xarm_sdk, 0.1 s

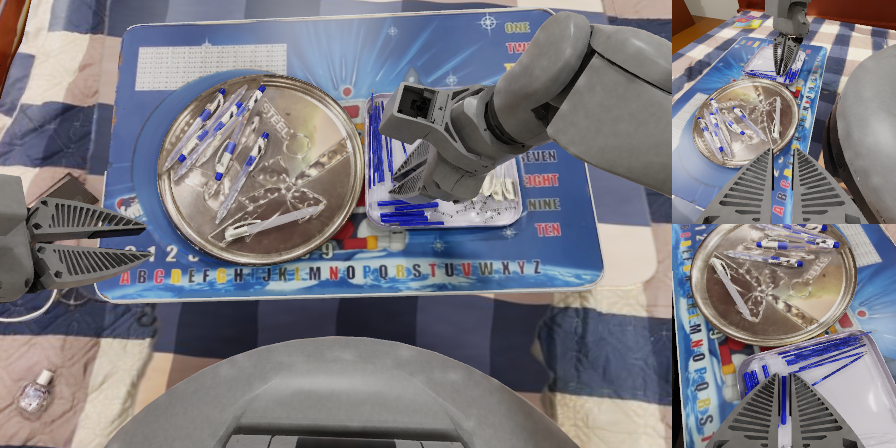R 548 -63 19, 9 33 -94, 97 -23 1, 13. L 430 233 130, 22 -61 -76, -94 -34 0, 25. Camera 268 0 729, 30 3 -95, 3 -100 -2
right.set_servo_cartesian([548.2, -62.7, 18.7, 179.6, -19.9, 76.7])
right.set_gripper_position(93)
left.set_servo_cartesian([430.3, 232.5, 130.2, -180.0, -40.5, -70.0])
left.set_gripper_position(175)

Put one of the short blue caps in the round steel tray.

right.set_gripper_position(98)
left.set_servo_cartesian([423.1, 241.5, 132.4, -180.3, -40.0, -70.1])
left.set_gripper_position(186)
